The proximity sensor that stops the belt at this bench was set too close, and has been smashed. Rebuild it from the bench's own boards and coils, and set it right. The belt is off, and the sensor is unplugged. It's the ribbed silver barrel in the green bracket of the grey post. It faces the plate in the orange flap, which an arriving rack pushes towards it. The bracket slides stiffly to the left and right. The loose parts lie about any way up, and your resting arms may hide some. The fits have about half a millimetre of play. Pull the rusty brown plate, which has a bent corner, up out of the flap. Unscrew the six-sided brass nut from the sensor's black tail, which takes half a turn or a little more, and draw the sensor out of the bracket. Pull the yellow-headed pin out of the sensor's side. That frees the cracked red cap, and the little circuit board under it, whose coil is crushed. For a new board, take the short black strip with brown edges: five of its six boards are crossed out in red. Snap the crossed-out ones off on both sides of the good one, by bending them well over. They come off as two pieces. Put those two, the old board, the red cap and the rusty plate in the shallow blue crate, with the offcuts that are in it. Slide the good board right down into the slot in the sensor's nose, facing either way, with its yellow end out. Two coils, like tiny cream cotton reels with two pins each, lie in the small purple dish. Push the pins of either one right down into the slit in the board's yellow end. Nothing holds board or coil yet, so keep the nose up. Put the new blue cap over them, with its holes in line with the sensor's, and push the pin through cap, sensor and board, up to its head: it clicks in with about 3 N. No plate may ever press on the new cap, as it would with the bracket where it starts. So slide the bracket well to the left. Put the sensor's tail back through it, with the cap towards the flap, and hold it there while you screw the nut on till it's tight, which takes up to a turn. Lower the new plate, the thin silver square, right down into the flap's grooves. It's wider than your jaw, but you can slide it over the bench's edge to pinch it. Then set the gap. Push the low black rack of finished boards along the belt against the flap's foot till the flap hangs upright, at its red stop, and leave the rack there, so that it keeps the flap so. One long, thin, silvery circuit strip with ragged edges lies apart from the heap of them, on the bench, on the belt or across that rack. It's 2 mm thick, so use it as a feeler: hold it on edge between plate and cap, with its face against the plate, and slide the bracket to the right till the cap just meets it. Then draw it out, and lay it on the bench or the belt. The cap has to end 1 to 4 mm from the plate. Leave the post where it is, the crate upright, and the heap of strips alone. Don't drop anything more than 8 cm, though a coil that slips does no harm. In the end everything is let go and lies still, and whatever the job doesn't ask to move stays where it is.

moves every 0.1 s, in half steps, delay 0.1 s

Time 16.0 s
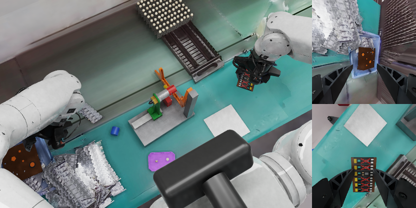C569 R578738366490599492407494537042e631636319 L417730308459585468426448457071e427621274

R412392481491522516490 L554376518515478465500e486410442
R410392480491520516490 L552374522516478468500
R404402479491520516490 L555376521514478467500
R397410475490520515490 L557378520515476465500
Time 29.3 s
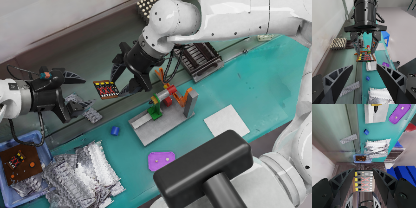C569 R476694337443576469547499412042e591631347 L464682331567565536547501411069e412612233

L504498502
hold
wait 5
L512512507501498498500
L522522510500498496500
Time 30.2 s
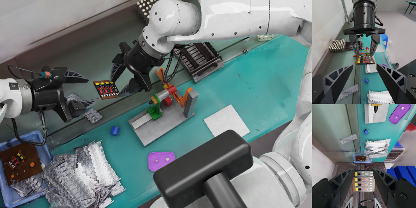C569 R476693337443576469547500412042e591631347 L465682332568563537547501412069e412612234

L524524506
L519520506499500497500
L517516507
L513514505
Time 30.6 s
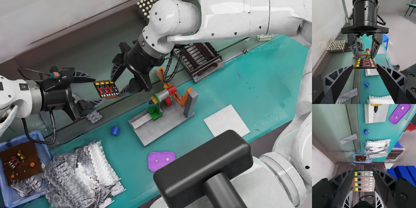C569 R476693337443576469547500412042e591631347 L469686334569562537547500412069e412613237

L511510504
L509508505
L509506505
L509508505
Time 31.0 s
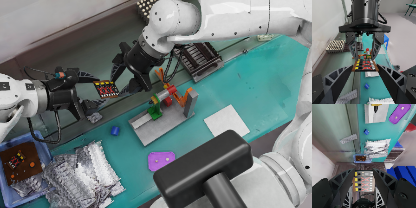C569 R476693337443576469547500412042e591631347 L471688335569562537547499412069e412614239

L507508504
L505506503
L504502502501500498471
L502500501501500498471e497508496
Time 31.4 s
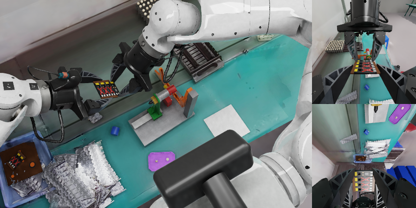C569 R476693337443576469547500412042e591631347 L472689335570561537547499412057e412614240

L497500501500498500482
L497500501500498500484
L497500501500498500484
L497500501500500500484
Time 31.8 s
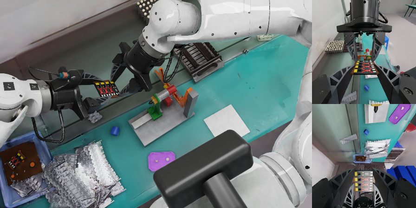C569 R476694337443576469547499412043e592631347 L472689335570561537547499412056e412615240

hold
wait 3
R500502500495500509490 L497502501506498489490
R498502499489500519490 L496504500512498479490
R500504496486500522490 L496508495514498471490
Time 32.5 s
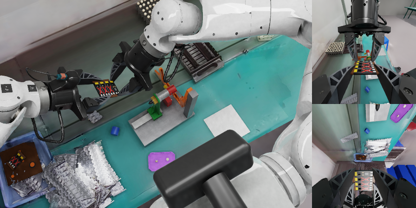C569 R476693337438571467547500412042e593633346 L472689335574555539547500412056e412618239

R502502496486500522490 L497506496514498471490
R501502498486500522490 L497506496514498471490
R501504498486500522490 L496508498513498473490
R501506498486500522490 L498510499513498473490
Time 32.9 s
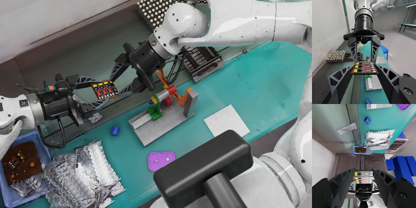C569 R475693337428557461548500412042e598638345 L471690335583534544547500412056e410625238

R503506499486502522490 L498510499513500473490
R504506497486502522490 L498510499513500473490e500554509
R503506499486500522490 L498510499513498473490e501556510
R503508499487500520490 L498510499512498470490
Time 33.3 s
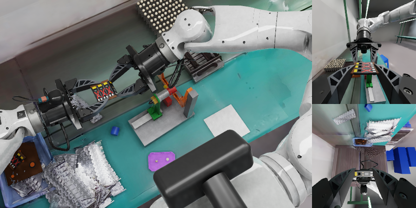C569 R475693336419539457547501412042e600643343 L471690334588512547547501412056e410634241

R503510499487500520490 L497512501512498470490
R504510502492500510490 L487512495508498482490
R505512503 L475510488502498492490
R506506506 L477504492
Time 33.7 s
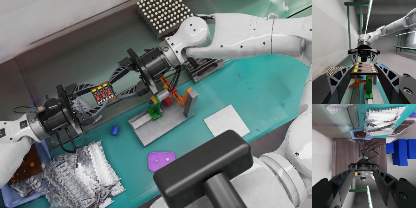C569 R475693335416529453549500413042e599646343 L470691333589497546546499411056e411641243

R506508510 L480506498e499508486
R503504504 Le499508493
R501504503
R501502503
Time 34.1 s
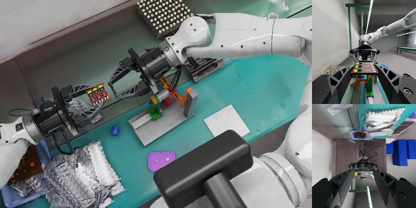C569 R475694336416530454548500412042e600646343 L468692333588497548548499412056e411642241

R503502504
R501502503
R501502503
R501502503
R501502503
R501502503
R501502503
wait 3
R500502479497512489490 L482516495494506515490
R499502461494524478490 L463534489488510530490
R502526435487536465490 L428554485481516551490
R501556432484548455490 L410570478474522563490
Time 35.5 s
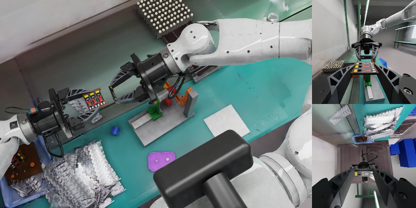C569 R475697332415542469529489405042e602646342 L461700329590520539540499408056e411638242

R504580427482550449490 L399574481476518569490
R502588430484548450490 L399576481476514569490e501472510
R499594440483548452490 L398578478480504565490e499482497
R498598449481548451490 L399574481486498559490
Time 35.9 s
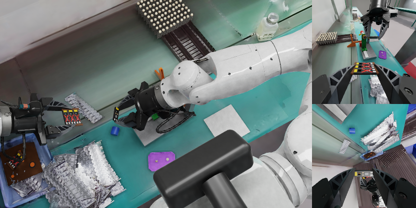C569 R476717322429570495482475405042e596651342 L440718324571566523531500405056e411632244

R495602459481548451490 L399580472484496553490
R493604467484550450490e373556503 L400578474486496550490
R493608471484552450490e369554489 L401582473488490539490e500516500
R495608472484550450490 L401582473488486530490e501530503
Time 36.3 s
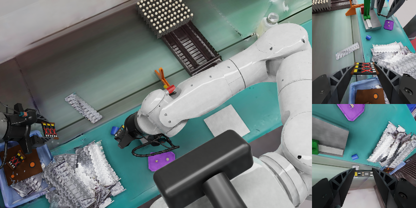C569 R477739317461592507439479424042e574663342 L419734318542589517535502406056e411632245

R496610475485552448490 L402588467487482523490
R493606476484554450490 L404588467487480520490
R493588480489536466490 L439578478491488511490
R492572489495518484490e445512472 L476570489495494504490
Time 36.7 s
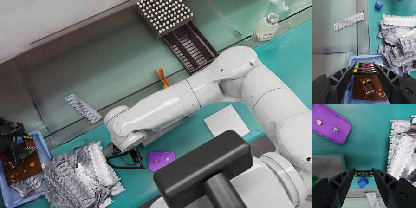C569 R477760312495600504413498450042e554672335 L400750313528595515546501411056e412638247

R497548496498508495490e469496490 L497540496497498501514
R500526504 L503514499500500500514
R499510502500500500515 L502500505502500501511
R498502499500500500515
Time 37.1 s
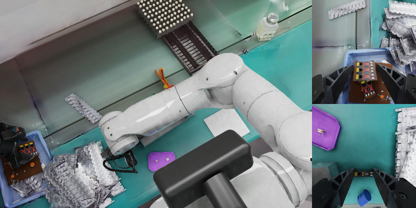C569 R477767312498600504412500453045e548673332 L400756312527595514547500412069e413642250

R497500496500500500511
hold
hold
hold
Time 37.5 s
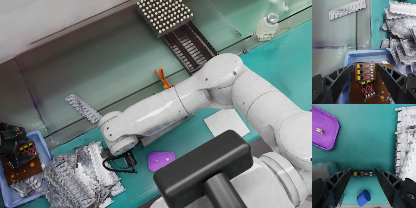C569 R476767312498600504412500453056e548673332 L400755313527595515547500412069e413641250

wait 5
R500480500 L500476500
R500462500 L502452501
R497428505505482512487 L517444519502500496473
R499404506511464522486 L534452534504502493473
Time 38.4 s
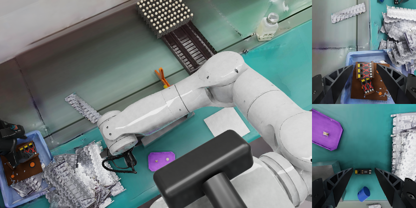C569 R477760312495600505414499449051e551669336 L401749313527595514547500412058e412638249

R503400506517444532491e554420559 L553466550504502489484
R505408503522430539500e569412556 L561476559504502489500
R514412508523424540500 L567480560505502487500
R514414503522426539500 L568482556504502484500e509522521
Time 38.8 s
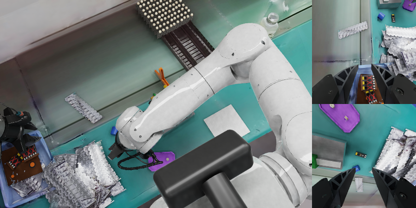C569 R476740312465593509449489415043e563655345 L413743324535592517546499411042e413637252

R515412506522428539500 L570482548504502480500e509528516
R516412504522428539500 L573486545507502474500
R522414514524430539500 L578486536510504469500
R527416522525430537500 L581484531511504467500
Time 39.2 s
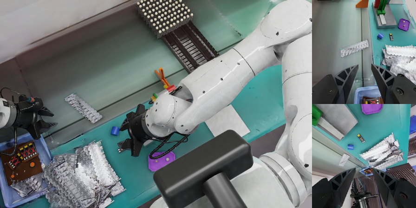C569 R477722313436577496504498400043e584641347 L427739333550584521544496410042e415642255

R545426555532436525500 L583486519510500465500
R560434586539444519500 L586486511511500463500
R569454611541462509500 L586486497512498461500
R575476621540478497500 L586486493513496459500e501546469
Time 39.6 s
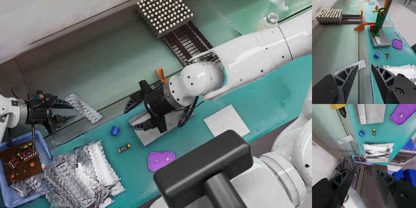C569 R488709326430570485544525414043e601628343 L444735336570566527542493409042e416648254

R557476607535490474500 L582488488516492459500e500550459
R542474594532500451500 L584488485516490459500
R520484559513500434500 L582490476518488460500
R510504535492504423500 L581488478519486461500
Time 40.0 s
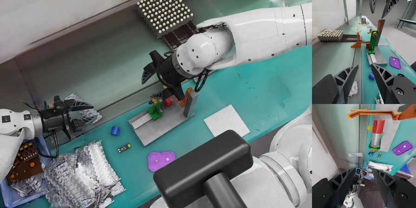C569 R498707342452587496554526420043e602620341 L459732335582543537545493411042e416655248

R517532528474500422500 L581492474518486460500
R531554531463498427500e316482515 L582488476518486460500
R534558533466500438500 L569494479512488466500
R527548529473500449500 L560494483511490472500e521550478
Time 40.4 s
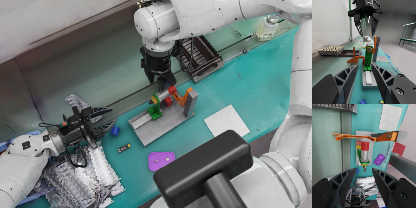C569 R505715347508596472555473421043e568612346 L476728331586511551552492415042e418664242

R517534519482500467500 L541496488509494480500e520540481
R513526514489500478500 L529498489506496485500
R507512508495500488500 L513500498502496492500
R501504503 L504500500
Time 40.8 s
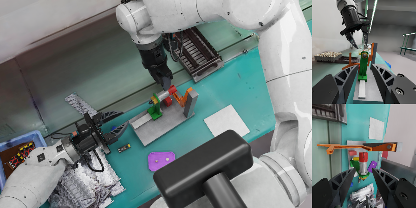C569 R508721350525590463549456425043e553618345 L482728329584500554554490416042e421670240

hold
hold
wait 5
R502508496
R502518492
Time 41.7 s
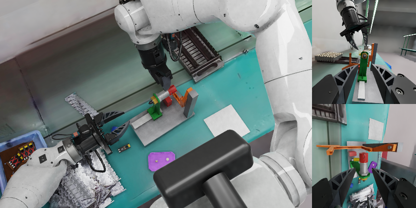C569 R508721350525590463549456425043e552619345 L482728329584499554554490416042e421670239

R504522489
R505520487
R504512493
R504512493e493496496
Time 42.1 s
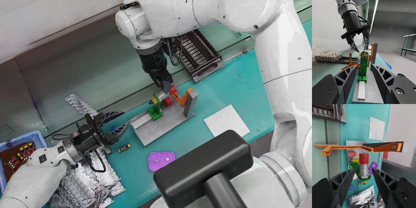C569 R509724348525590463549456425043e552620345 L482728329584499554554490416042e421670239

R504514493e491494495
R506514494
R503512495
R502512492
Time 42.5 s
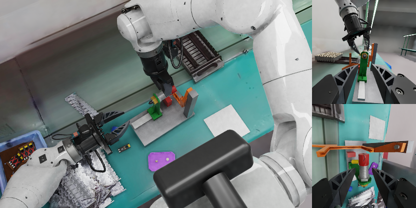C569 R509726347525590463549456425043e551620345 L482728329584499554554490416042e421670239

R504510493
R504510493
R503510495
R503510495
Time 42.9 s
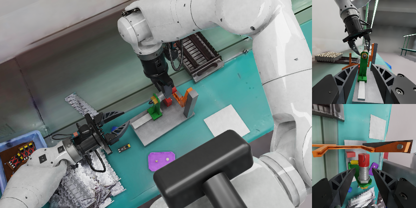C569 R510728346525590463549456425043e551621345 L482728329584499554554490416042e421670239

R505510496
R505510496
R505508496e495496497
R503508495e493496496
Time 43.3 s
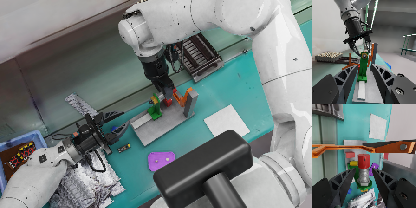C569 R510730346525589463549455425043e551621345 L482728329584499554554490416042e421670239

R504508497
R501506498
R502506496
R502508496
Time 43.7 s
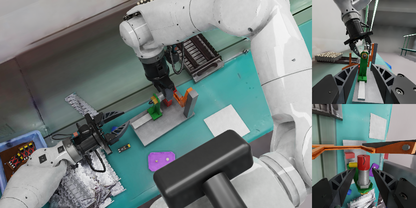C569 R510731345525590463549456425043e550621345 L482728329584499554554490416042e421670239

R503508495
R503508495
R502504496499500502460
R501502498499500502460
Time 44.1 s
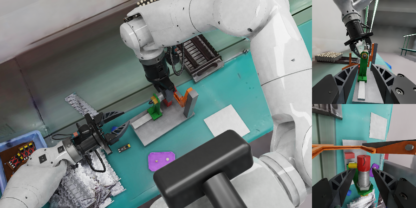C569 R511732345525590463549456425028e550622345 L482728329584499554554490416042e421670239

R501502498499500502472
R501502498500500500477
R500502500500500500477
R500500500500500500477
hold
R501502498
R500502500
hold
R490500492
R480500487
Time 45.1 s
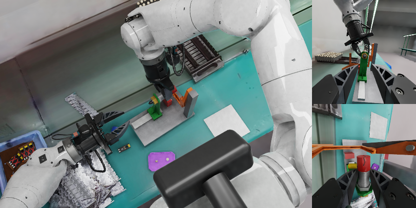C569 R511732345525590463549456425024e550622345 L482728329584499554554490416042e421670239

R480502487
R480502487
R481502485
R481502485
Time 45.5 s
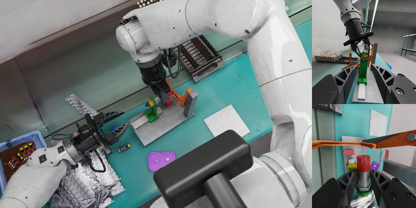C569 R507732342525590464549456425024e548622344 L482728329584499554554490416042e421670239

R480502487
R480502487
R482502488
R485500490
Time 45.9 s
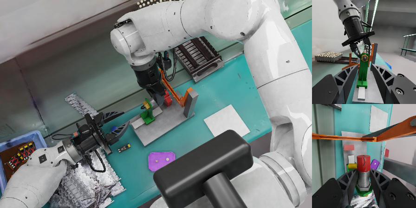C569 R504732340525590463549456425024e546623344 L482728329584499554554490416042e421670239

R487500491
R487502491
R487502491
R487502491
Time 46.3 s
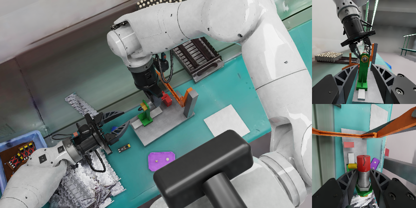C569 R502732339525590464549456425024e544623343 L482728329584499554554490416042e421670239

R489500491
R490500492
R492502493
R490502492
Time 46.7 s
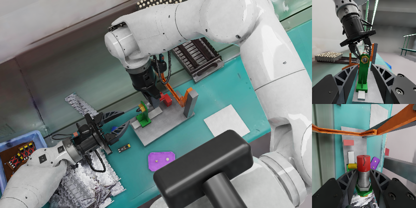C569 R501732338525590464549456425024e543623343 L482728329584499554554490416042e421670239

R489500491
R489500491
R489502491
R489502491
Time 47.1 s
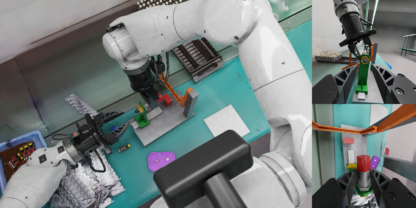C569 R499732337525590464549456425024e542624343 L482728329584499554554490416042e421670239

R490500492
R492500493
R490502492
R492502493e489498494
